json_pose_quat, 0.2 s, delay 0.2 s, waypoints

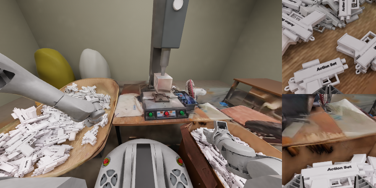R 252 -453 83, 71 -46 -54, -39 -89 24, 64. L 358 394 30, 41 43 -80, 71 -71 -1, 0. Base. Camera -127 25 581, 87 -1 -49, -1 -100 1
{"right": {"position": [0.252, -0.453, 0.083], "rotation": [0.199, 0.869, -0.125, 0.436], "gripper": 0.064}, "left": {"position": [0.358, 0.394, 0.030], "rotation": [0.126, -0.878, -0.360, -0.288], "gripper": 0.000}, "base": [0.000, 0.000, 0.000]}

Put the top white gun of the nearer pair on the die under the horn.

{"right": {"position": [0.251, -0.452, 0.082], "rotation": [0.197, 0.869, -0.125, 0.436], "gripper": 0.065}, "left": {"position": [0.360, 0.394, 0.028], "rotation": [0.125, -0.878, -0.362, -0.288], "gripper": 0.040}}
